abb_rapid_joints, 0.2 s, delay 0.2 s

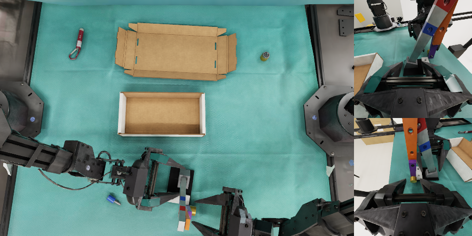R joints 50 25 29 -96 47 140, -246 -58 42, 12 85 -51, 99 -16 -3, 45. L joints -26 30 38 -23 -51 12, -168 -7 34, -14 -94 -31, -98 17 -5, 62. Camera -130 9 684, 20 -2 -98, 1 -100 2
T_ROB_R: MoveAbsJ [50.2,25.3,29.4,-96.1,47.1,139.7], vmax, fine, tool0;
T_ROB_R: g_MoveTo 45.4;
T_ROB_L: MoveAbsJ [-25.9,29.6,38.1,-22.6,-51.0,12.1], vmax, fine, tool0;
T_ROB_L: g_MoveTo 62.1;

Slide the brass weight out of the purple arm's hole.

T_ROB_R: MoveAbsJ [49.2,26.6,28.3,-96.6,46.7,139.8], vmax, fine, tool0;
T_ROB_R: g_MoveTo 46.0;
T_ROB_L: MoveAbsJ [-25.4,30.1,36.9,-22.7,-50.2,12.2], vmax, fine, tool0;
T_ROB_L: g_MoveTo 61.9;
